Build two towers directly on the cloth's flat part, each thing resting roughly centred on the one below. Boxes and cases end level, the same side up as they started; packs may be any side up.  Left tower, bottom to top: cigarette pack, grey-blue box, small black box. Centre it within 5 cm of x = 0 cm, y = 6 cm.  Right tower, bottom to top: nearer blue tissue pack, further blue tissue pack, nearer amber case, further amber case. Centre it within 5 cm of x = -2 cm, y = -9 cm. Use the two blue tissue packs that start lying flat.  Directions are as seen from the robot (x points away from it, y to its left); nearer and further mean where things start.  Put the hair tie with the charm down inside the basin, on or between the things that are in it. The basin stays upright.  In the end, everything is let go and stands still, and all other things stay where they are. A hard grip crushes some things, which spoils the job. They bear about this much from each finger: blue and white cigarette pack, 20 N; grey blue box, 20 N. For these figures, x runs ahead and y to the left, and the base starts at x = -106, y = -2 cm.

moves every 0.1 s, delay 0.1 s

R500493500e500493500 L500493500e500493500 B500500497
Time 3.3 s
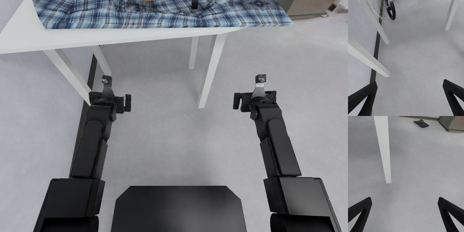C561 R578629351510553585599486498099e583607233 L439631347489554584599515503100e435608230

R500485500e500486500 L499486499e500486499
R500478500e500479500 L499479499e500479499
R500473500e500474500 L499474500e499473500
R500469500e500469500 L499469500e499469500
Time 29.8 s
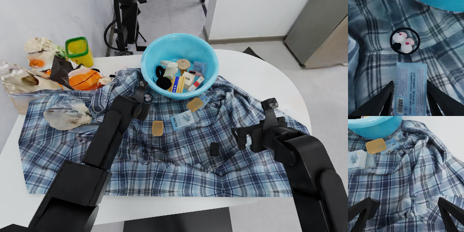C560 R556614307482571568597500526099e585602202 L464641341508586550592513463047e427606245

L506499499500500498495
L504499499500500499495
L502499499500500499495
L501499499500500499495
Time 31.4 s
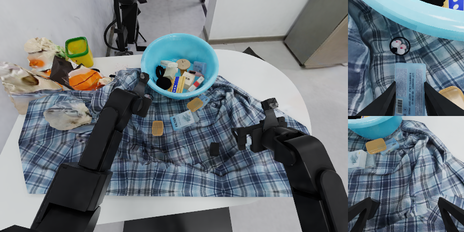C560 R556614307482571568597500526099e585602202 L467629338511586550592511462038e428606245

L493499499
L494499499
L496499499
hold
hold
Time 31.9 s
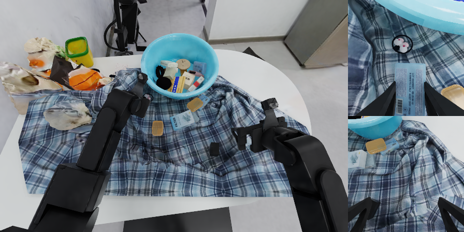C560 R556614307482571568597500526099e585602202 L466629338510586550592511463038e427606244

hold
L512490494499503499500
L524480488499507499500
L535476487501510498500
L541480485501511497500
L544483484500510497500
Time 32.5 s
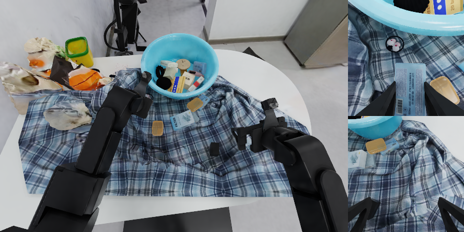C560 R556614307482571568597500526099e585602202 L471624334513587547589511456038e428606244

L534488488500507497500
L534492488500507497500e508500504
L537496485499508498500e507500503
L543496482500510498500
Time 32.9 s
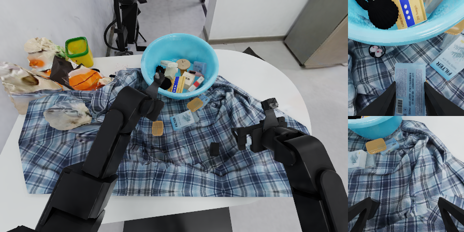C560 R556614307482571568597500526099e585602202 L482620328520587545585508448038e431607245

L531496488500507498500
L534498486500507498500
L536501484499507498500
L544502480499509497500
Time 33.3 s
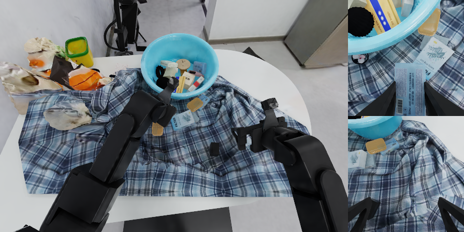C560 R556614307482571568597500526099e585602202 L492620323525587542580506440038e434607245

L534501486500507498500e511501503
L531504488500506499500e508500504
L533508486499507499500
L537511484499509499500
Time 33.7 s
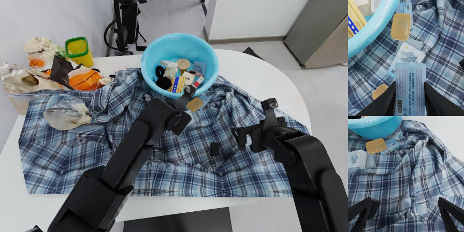C560 R556614307482571568597500526099e585602202 L504621317531587539574504433038e438608245

L530510488499506499500
L528517487498506500500
L529523487498507500500e507499503
L531527484497508500500e507499505
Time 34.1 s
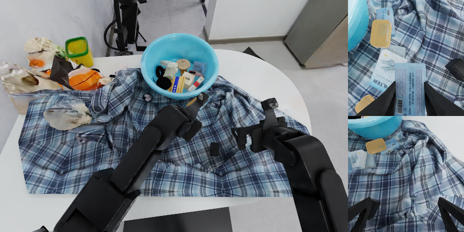C560 R556614307482571568597500526099e585602202 L514625313536586537569503427038e440609245

L524521488498507500500
L516519493498504500500
L514518495498503500500
L513518494498503501500
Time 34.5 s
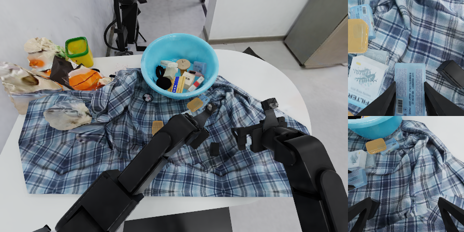C560 R556614307482571568597500526099e585602202 L520632310538586534564501423038e441609245

L512516494499503500500
L512513495
L510512494
L509509495499502501500e502498506
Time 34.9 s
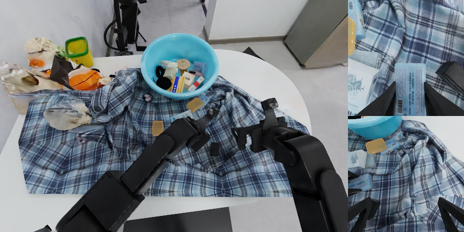C560 R556614307482571568597500526099e585602202 L522637309540586532562501422038e441609245

L509508496e502498506
L506509498
L502510502
L502508502
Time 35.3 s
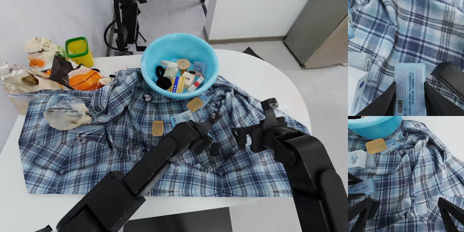C560 R556614307482571568597500526099e585602202 L524640307541586531561500421038e442609245

L501505501
L502503501
L502503501
L502503501
L502503501
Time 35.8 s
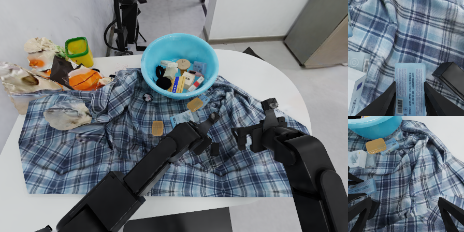C560 R556614307482571568597500526099e585602202 L524641307541586531561499421038e442609245

L502502501
hold
hold
hold
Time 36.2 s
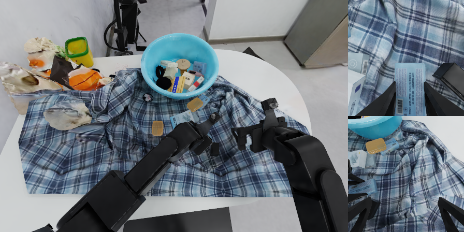C560 R556614307482571568597500526099e585602202 L524641308540586531561500420038e442608246

hold
L499500500499500500523
L500500500499500500523
L500498500500500500515
L501496501
